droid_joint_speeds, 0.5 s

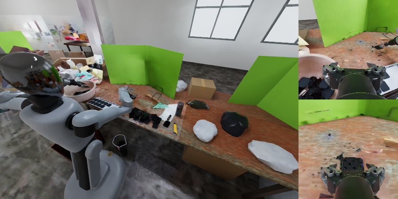R joints 10 81 -54 49 103 -25 42, 784 -22 28, 67 2 -74, 3 -100 0, 100. L joints 102 -9 -75 -100 -72 34 24, 534 430 247, 74 -35 -57, -41 -91 3, 101. Camera -187 -651 904, 72 27 -63, 36 -93 1

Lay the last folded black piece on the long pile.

[-0.01, 0.08, -0.08, -0.17, 0.01, 0.04, -0.12, 0.35, 0.00, 0.00, 0.00, 0.00, 0.00, 0.00, 0.00, 0.00]
